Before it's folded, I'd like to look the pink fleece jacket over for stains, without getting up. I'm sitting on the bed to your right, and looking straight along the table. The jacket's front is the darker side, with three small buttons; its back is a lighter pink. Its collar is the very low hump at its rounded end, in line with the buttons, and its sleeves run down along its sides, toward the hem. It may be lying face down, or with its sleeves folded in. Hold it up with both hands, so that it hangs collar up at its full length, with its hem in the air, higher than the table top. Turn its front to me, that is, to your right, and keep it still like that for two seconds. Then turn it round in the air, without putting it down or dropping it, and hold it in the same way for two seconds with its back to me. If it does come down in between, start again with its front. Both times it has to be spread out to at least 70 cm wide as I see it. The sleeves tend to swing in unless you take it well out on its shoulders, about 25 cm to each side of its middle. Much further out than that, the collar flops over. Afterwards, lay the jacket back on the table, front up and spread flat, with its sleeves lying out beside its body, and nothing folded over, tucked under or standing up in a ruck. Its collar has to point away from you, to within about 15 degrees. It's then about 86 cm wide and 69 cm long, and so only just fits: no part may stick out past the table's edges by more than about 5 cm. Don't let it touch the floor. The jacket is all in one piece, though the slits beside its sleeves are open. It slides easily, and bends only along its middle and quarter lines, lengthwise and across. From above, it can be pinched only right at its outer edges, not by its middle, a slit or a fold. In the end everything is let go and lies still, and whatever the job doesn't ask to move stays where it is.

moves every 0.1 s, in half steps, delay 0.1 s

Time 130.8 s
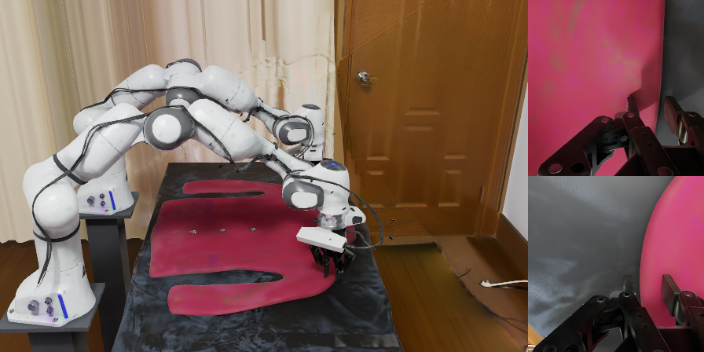C524 R551736595505600499415505552031e438624594 L545737726504600500573497568030e434625702

L505500510
L505500510
L505500510
L505500510
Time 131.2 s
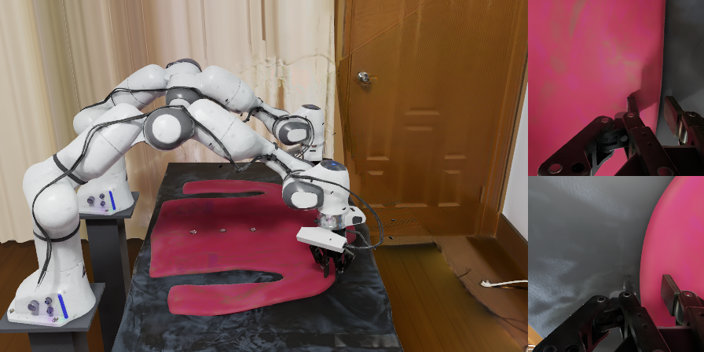C524 R551737595505600499415505552031e438624594 L544737726504600500573497568030e434625702

L506500508
R502480502 L506480506
R502460502 L506460504
R492422502 L498420500
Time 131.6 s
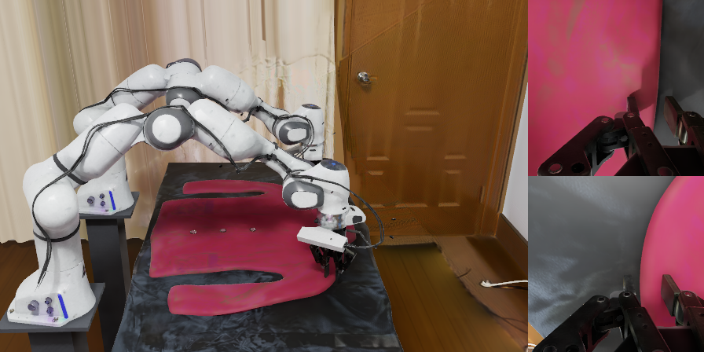C524 R551736595505600499414505550031e437624594 L545737728504600500573497569030e434624702

R478386499 L488386495
R454358496 L467358488
R434342497502504506500 L447346483
R416360496504504506500 L435366479
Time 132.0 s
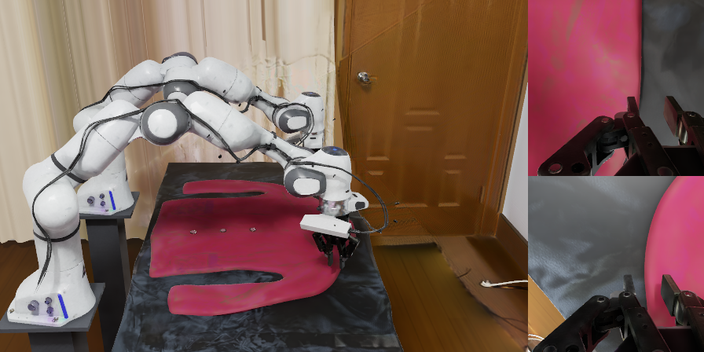C524 R553724595507600498413508548031e435619593 L545724730505600501573495568030e431618703

R406386497504506506500 L429390476
R416432496504506506500 L443434477
R432466497502506506500 L461466480
R448488497502506506500 L479486483
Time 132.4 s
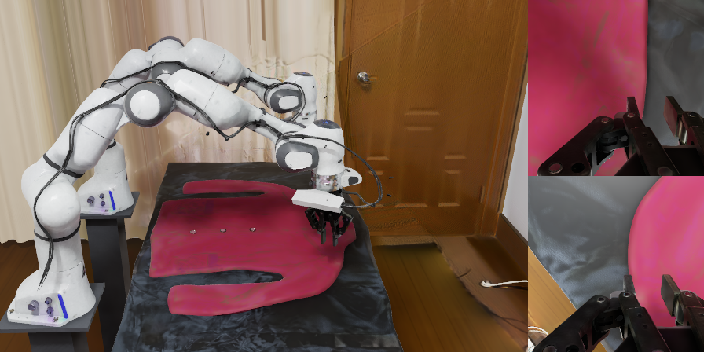C524 R546707595507600499412507548031e428607592 L537708729505600500574496568030e423606702

R462496496500506506500 L491494488
R470496497500506504500 L499494490e494492502
R472492497500506504500 L500490490
R476490499502506502500 L502490492
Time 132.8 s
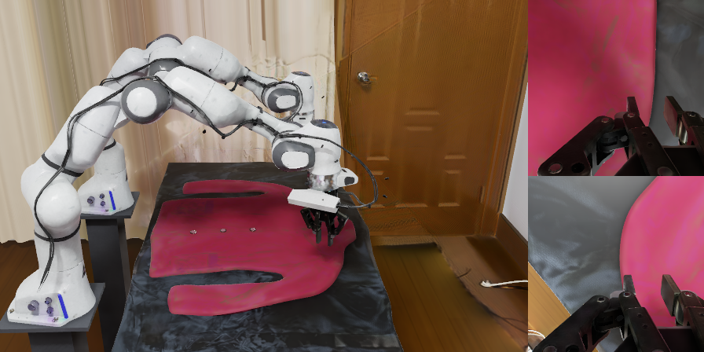C524 R543708595506600498413506548031e426605592 L535708728504600500574497567030e421604702

R480488499 L502490492
R486490499 L502494496
R492494500
hold
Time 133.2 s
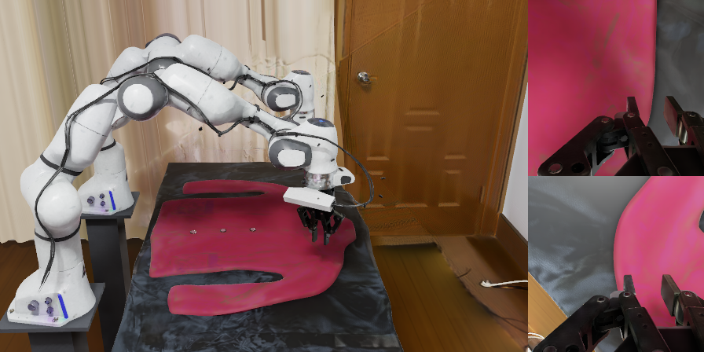C524 R541707595505600499414505550031e424603591 L535707727504600500574496568030e420604702

R504502500
R506504502 L502502502
R506504502
R506504502
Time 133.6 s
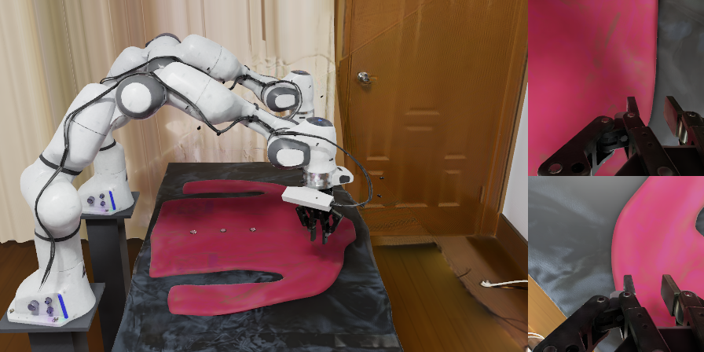C524 R540706594505600500414504551031e423602591 L535707727505600500573496568030e420603702

R508504500
R508504500
R508504500
R508504500
R508504500
R508504500
R508504500
R508504500
R506502498
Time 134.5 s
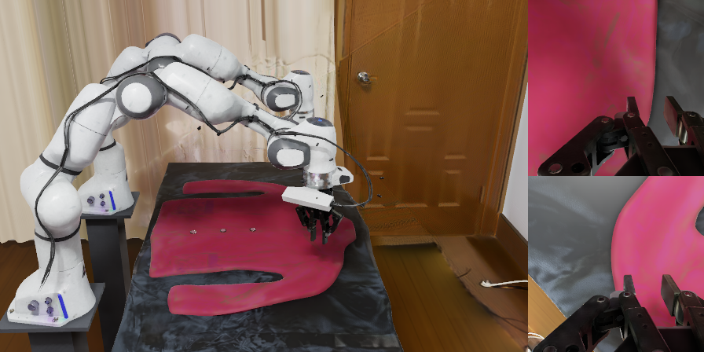C524 R540706595505600500414504550031e424602591 L535707727505600500573496568030e420603702

R506502498
hold
hold
hold
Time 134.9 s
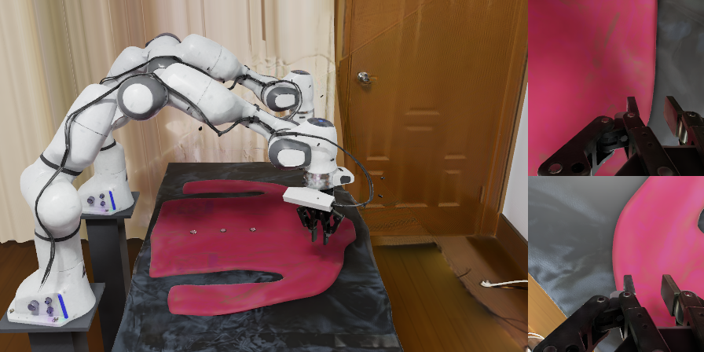C524 R541707595505600499414505550031e424603592 L535707727505600500573496568030e420603702

hold
hold
hold
hold
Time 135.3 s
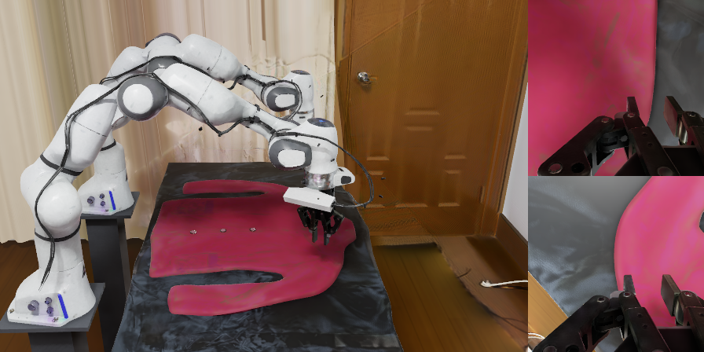C524 R541707594505600499414505551031e424603591 L535707727505600500573496568030e420603702

hold
hold
hold
hold
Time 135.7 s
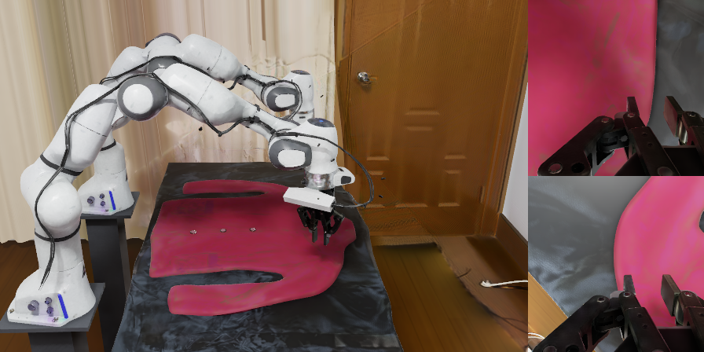C524 R541707594505600499414505550031e424603591 L535707727505600500573496568030e420603702

hold
hold
hold
hold
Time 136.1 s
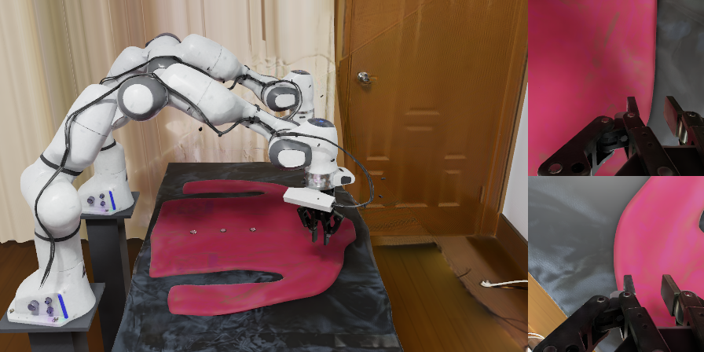C524 R541707594505600499414505550031e424603591 L535707727505600500573496568030e420603702

hold
hold
hold
hold
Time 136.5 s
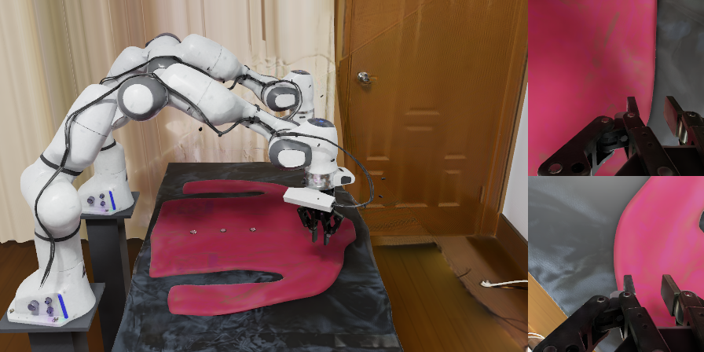C524 R541707594505600499414505550031e424603591 L535707727505600500573496568030e420603702

done
